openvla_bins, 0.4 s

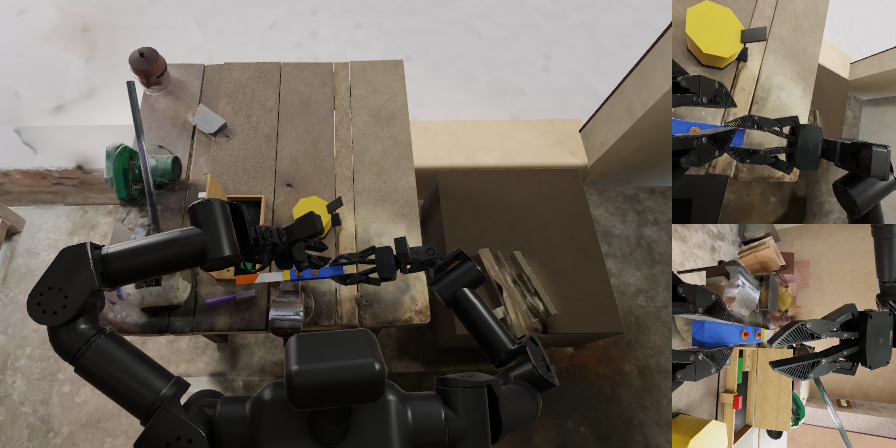R -4 124 1120, -98 15 15, -8 -91 40, 28. L -31 76 1067, 55 15 82, 28 89 -35, 24. Camera 1265, 0 -41 -91

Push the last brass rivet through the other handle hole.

128 128 128 128 128 128 0 134 115 120 143 174 97 60
